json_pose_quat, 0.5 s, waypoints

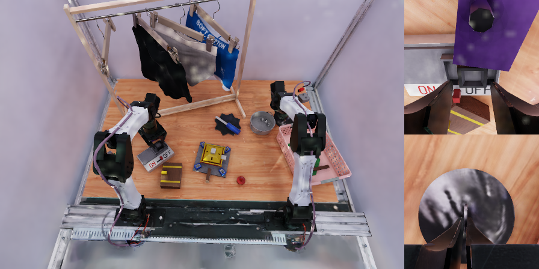R 506 -369 28, 31 -64 -71, -90 -44 0, 3. L 318 263 70, 11 11 -99, 65 -76 -1, 44. Camera -165 40 956, 51 2 -86, 2 -100 -1
{"right": {"position": [0.506, -0.369, 0.028], "rotation": [0.206, 0.783, -0.490, 0.324], "gripper": 0.003}, "left": {"position": [0.318, 0.263, 0.070], "rotation": [0.031, -0.935, -0.346, -0.069], "gripper": 0.044}}

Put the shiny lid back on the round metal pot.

{"right": {"rotation": [0.204, 0.783, -0.493, 0.320], "gripper": 0.000}, "left": {"position": [0.292, 0.267, 0.135], "rotation": [0.015, -0.966, -0.245, -0.085]}}
